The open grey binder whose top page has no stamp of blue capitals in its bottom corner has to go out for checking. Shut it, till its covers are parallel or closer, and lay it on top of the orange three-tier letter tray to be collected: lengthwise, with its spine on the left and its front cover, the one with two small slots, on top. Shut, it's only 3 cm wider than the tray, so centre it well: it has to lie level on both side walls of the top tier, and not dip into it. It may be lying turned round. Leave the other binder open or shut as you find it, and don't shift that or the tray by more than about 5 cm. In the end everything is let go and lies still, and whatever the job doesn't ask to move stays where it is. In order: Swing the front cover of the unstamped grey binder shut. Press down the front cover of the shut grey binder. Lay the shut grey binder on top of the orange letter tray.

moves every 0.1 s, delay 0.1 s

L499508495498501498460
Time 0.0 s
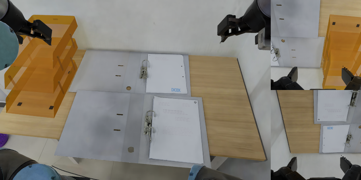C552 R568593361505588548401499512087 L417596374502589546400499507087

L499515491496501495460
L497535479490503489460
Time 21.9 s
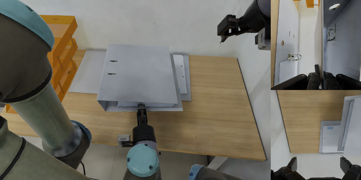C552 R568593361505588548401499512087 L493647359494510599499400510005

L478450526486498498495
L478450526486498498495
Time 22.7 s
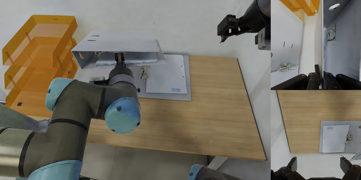C552 R568593361505588548401499512087 L478616376492538592497408538005

L468463525496502499495
L466467525498503499495
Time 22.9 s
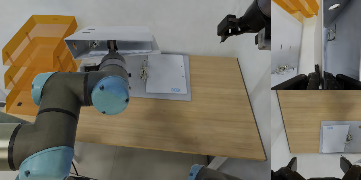C552 R568593361505588548401499512087 L473609381493541591497409541005

L465469525499503500495
L463472525500503500495
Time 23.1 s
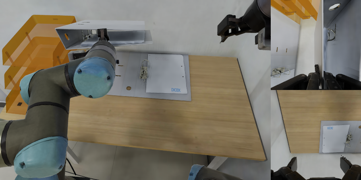C552 R568593361505588548401499512087 L467604385495542591497409542005

L462473525501504500495
L460478522502504500495
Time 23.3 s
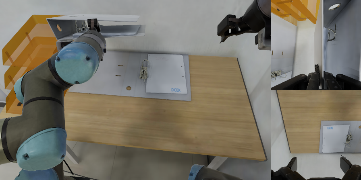C552 R568593361505588548401499512087 L460599390497542591498409542005

L458482521503504500495
L455490518504503500495
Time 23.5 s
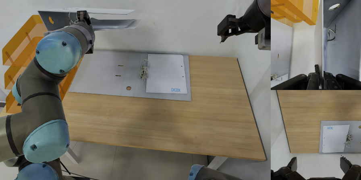C552 R568593361505588548401499512087 L453595394500541591500409541005

L453494517506503500495
L450501513508504500495
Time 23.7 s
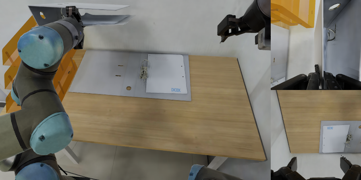C552 R568593361505588548401499512087 L443594398502536593500407536005

L448505512509504500495
L444510510510504500495
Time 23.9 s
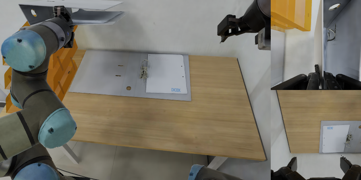C552 R568593361505588548401499512087 L433595400505531595501405531005

L442511510510504499495
L442512509511504499495
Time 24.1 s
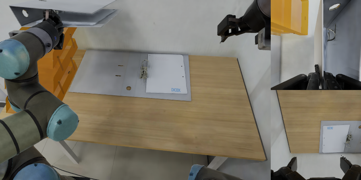C552 R568593361505588548401499512087 L425597402507526596501404526005

L445512509510504499495
L448514508510503500495
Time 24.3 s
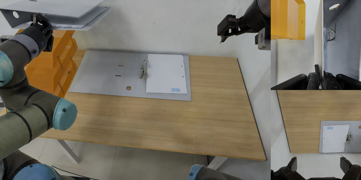C552 R568593361505588548401499512087 L415599404510520597501402520005

L450515508509502500495
L453517508508501500495
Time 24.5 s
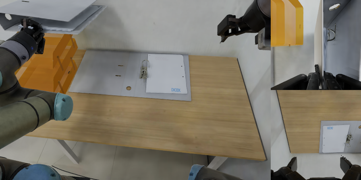C552 R568593361505588548401499512087 L404603406511514598501401514005

L454518508507501500495
L455522508507500500495
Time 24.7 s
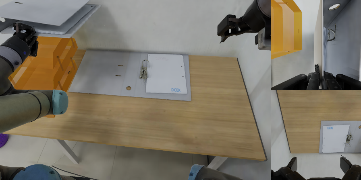C552 R568593361505588548401499512087 L398606407512511599501401511005

L455524508507500500495
L458528508506499499495
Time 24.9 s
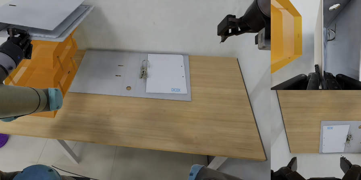C552 R568593361505588548401499512087 L390610409512507599501400506005

L459528507505498499495
L462529507504498499495
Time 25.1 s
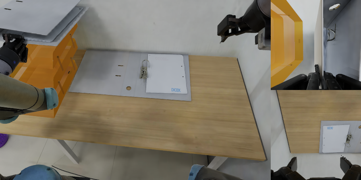C552 R568593361505588548401499512087 L383616410511504599500400504005

L463528507504498500495
L465528507504498500495
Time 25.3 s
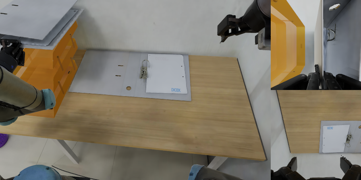C552 R568593361505588548401499512087 L376621412510501600500400501005

L467527507504498500495
L474520505503498500495
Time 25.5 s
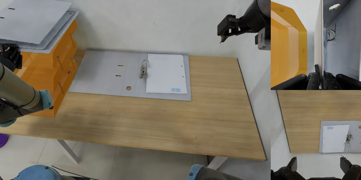C552 R568593361505588548401499512087 L370626413508499600500400499005

L482514503
L492505501
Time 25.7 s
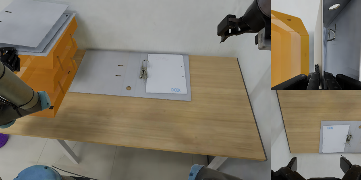C552 R568593361505588548401499512087 L366630414507498600500400498005

L496501500
L500498500
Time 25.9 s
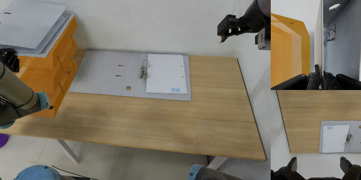C552 R568593361505588548401499512087 L366630414507498600500400498005

hold
hold
L500498500
L500498500
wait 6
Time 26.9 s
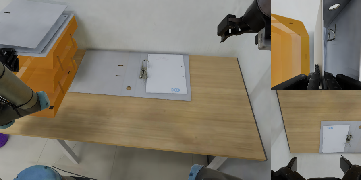C552 R568593361505588548401499512087 L365630414507497600500400497005

L500502499
L500504499
L500510498
L500516497
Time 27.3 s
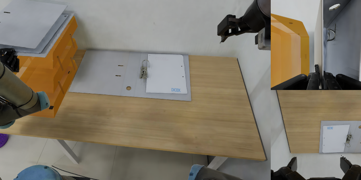C552 R568593361505588548401499512087 L366631414507497600500400497005

L500518497
L500517498
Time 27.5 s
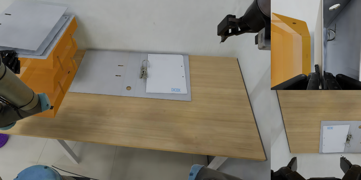C552 R568593361505588548401499512087 L366633413507497600500400497005

L500514499
L500512499
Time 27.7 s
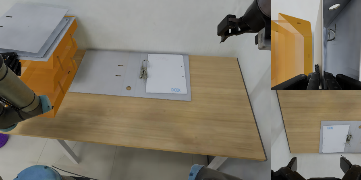C552 R568593361505588548401499512087 L366636413507497600500400497005

L500508499
L500506500
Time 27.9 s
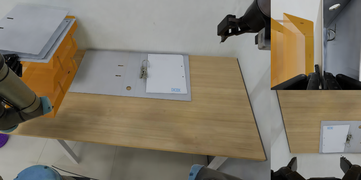C552 R568593361505588548401499512087 L366637413507497600500400497005

L500503500
L500503500
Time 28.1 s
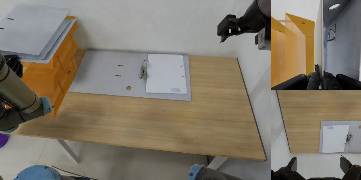C552 R568593361505588548401499512087 L366637413507497600500400497005

L500502500
L500502500
L500502500
L500502500
L500502500
L500502500
L500503500500500499523
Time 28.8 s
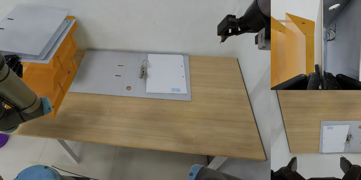C552 R568593361505588548401499512087 L366638413507497600500400497005

L500504500500500499523
L500505500500500499523
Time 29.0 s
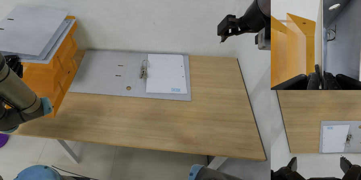C552 R568593361505588548401499512087 L366638413507497600499400497023

L500506501500500500510
L499504497
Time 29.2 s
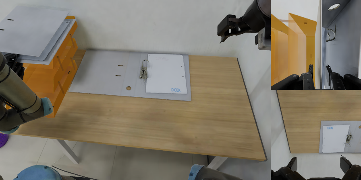C552 R568593361505588548401499512087 L366639413507497600499400497028

L499502494
L498501484
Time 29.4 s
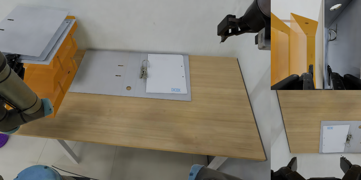C552 R568593361505588548401499512087 L365640412507497600499400497028

L497500478
L496499471
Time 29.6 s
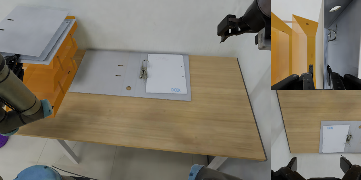C552 R568593361505588548401499512087 L365640409507497600499400497028

L496499470
L496499470
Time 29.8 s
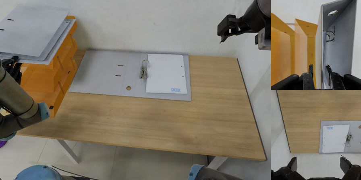C552 R568593361505588548401499512087 L364640403507497600499400497028

L496500471
L497500479
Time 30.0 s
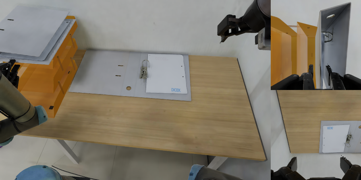C552 R568593361505588548401499512087 L363640397507497600499400497028

L498500486
L500499494
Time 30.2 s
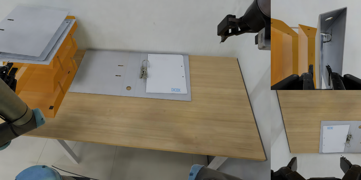C552 R568593361505588548401499512087 L363640395507497600499400497028

L500499497
hold
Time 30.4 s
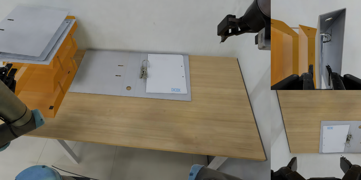C552 R568593361505588548401499512087 L363640395507497600499400497028

hold
hold
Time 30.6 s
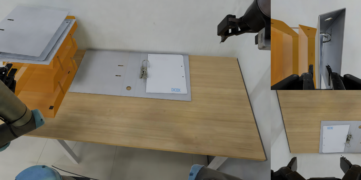C552 R568593361505588548401499512087 L363640395507497600499400497028

hold
hold
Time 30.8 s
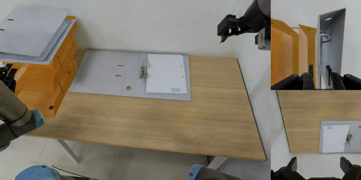C552 R568593361505588548401499512087 L363639395507497600499400497028

hold
hold
